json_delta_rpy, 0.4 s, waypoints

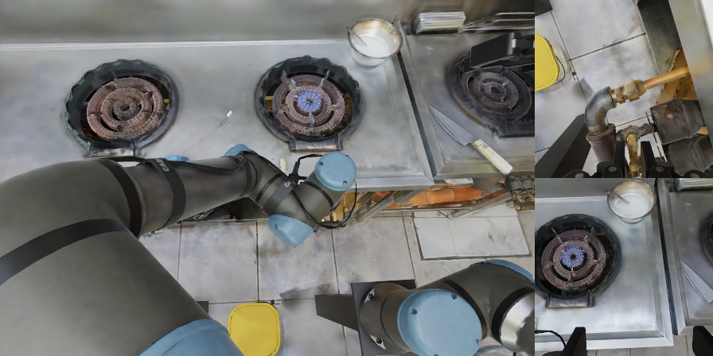R 376 -377 430, 49 -2 -87, -3 -100 0, 88. L 267 -155 -21, 0 -1 -100, 94 -34 0, 16. Camera 70 -1 766, 37 -4 -93, -5 -100 2

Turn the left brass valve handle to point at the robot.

{"left": {"position": {"x": -2.2, "y": 1.7, "z": -2.3}, "rotation": {"roll": 0.3, "pitch": -0.2, "yaw": -18.6}}}
